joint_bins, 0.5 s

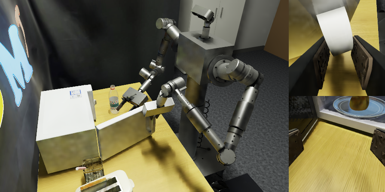R joints 110 -106 -115 -101 -11 47 26, 466 -2 136, 81 43 -41, 47 -88 0, 77. L joints 53 73 -60 -121 -66 88 15, 332 168 190, -1 -46 -89, -100 2 0, 24. Camera 693 1007 954, -28 -78 -56, -94 34 0

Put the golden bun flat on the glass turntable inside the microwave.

83 183 114 83 170 103 116 254 128 128 128 128 128 128 128 0
